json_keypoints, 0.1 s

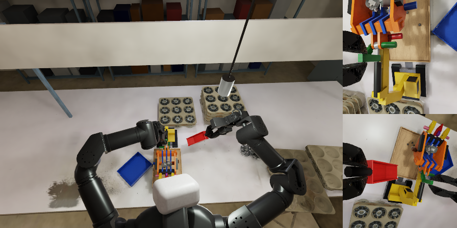R 482 -229 413, 21 43 -88, 93 19 32, 18. L 509 25 313, 23 -27 -94, 97 -4 25, 16. Camera -57 16 1258, 64 -3 -77, -5 -100 0
{"right": {"points": [456.7, -280.7, 518.5, 464.6, -232.6, 407.3, 499.8, -225.4, 419.3]}, "left": {"points": [481.9, 57.2, 425.6, 526.7, 24.1, 317.8, 491.8, 25.3, 308.9]}}

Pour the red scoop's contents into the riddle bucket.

{"right": {"points": [459.8, -279.1, 514.3, 474.8, -228.2, 406.2, 493.4, -224.3, 412.5]}, "left": {"points": [485.0, 57.4, 425.2, 523.7, 24.7, 315.9, 504.4, 25.3, 310.7]}}
